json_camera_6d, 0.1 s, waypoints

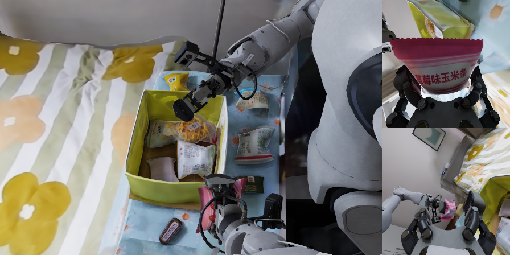R -12 -47 847, -63 52 -57, -46 34 82, 87. L 50 169 827, -27 -25 93, -5 97 25, 117. Camera 923, 0 -63 -77
{"right": {"position": [-0.012, -0.047, 0.847], "rotation": [-0.623, -0.782, -0.025, -0.463, 0.342, 0.818], "gripper": 0.087}, "left": {"position": [0.050, 0.169, 0.827], "rotation": [0.960, -0.026, 0.277, -0.046, 0.967, 0.249], "gripper": 0.117}}

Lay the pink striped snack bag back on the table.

{"right": {"position": [-0.003, -0.027, 0.836], "rotation": [-0.597, -0.777, -0.196, -0.569, 0.239, 0.787], "gripper": 0.086}, "left": {"position": [0.036, 0.162, 0.816], "rotation": [0.932, -0.164, 0.322, 0.042, 0.935, 0.353], "gripper": 0.114}}
